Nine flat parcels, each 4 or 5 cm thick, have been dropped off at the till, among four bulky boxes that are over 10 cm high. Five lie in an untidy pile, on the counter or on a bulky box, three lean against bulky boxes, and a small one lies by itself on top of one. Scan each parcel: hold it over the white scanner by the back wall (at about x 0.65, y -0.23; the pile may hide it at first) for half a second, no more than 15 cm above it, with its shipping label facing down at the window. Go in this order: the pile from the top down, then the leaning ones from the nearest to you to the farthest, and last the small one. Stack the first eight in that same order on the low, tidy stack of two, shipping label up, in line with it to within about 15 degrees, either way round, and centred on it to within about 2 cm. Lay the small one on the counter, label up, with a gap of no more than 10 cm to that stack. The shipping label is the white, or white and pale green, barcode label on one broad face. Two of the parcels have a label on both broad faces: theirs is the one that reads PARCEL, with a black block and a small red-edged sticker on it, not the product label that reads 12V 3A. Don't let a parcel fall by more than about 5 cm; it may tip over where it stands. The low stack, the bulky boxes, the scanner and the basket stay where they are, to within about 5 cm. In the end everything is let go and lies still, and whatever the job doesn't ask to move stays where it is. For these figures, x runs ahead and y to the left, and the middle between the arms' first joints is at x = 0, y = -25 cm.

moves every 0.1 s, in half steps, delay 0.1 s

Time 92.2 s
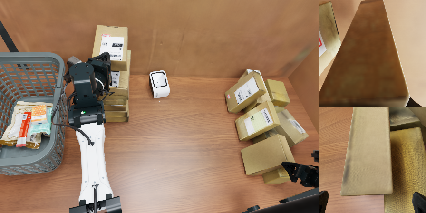C557 R646684313474563573593537501086 L472634378514514598500401514043

L497524512
L498514506
L498508502
L500504502
L500504502
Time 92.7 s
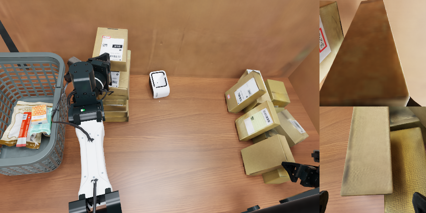C557 R646684313474563573593537501086 L472637379515516598499401516043

L500504502
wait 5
R495508508 L500526498
R491518517 L502546496498502502490
R486524523 L502570494
R482524523500506506500 L505576492494502500490
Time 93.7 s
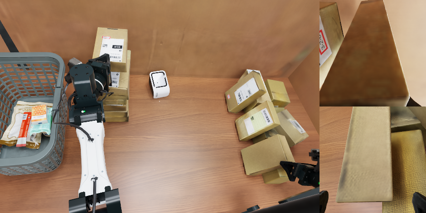C557 R645686315474563573594534503086 L472640380515515598499401515043

R485522521499508508500 L505558492
R483522521499508510500 L505544492
R484522523499506510500 L505528492498502502514
R482522523499506510500 L505518492
R487512513499506510500 L502514494498502502505
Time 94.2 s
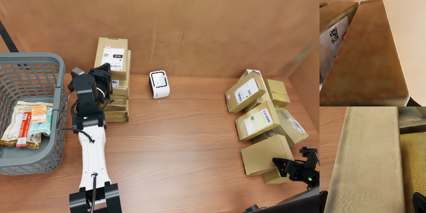C557 R643691320475563573594533503086 L472649379515515598499401516049

R492504505499506510500 L503520492496502500493
R498498502500506506500 L504520494488502499504
R498498502500504506500 L502522496480502499505
L502514500470502500512
L499490508470502502509
